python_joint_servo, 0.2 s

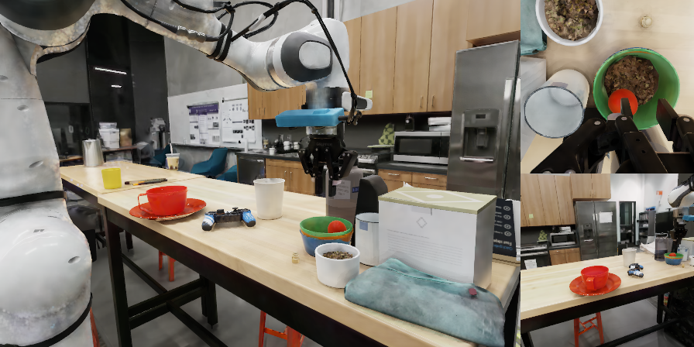R joints -18 -7 -12 -115 1 108 -17, 460 -253 148, 0 3 -100, 22 98 2, 31. Camera -180 -476 294, 84 51 -15, 51 -86 -4
arm.servo_j([-0.307, -0.116, -0.203, -2.007, 0.010, 1.889, -0.292])
arm.gripper.move(0.031)

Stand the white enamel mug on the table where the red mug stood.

arm.servo_j([-0.321, -0.051, -0.221, -1.952, -0.022, 1.921, -0.348])
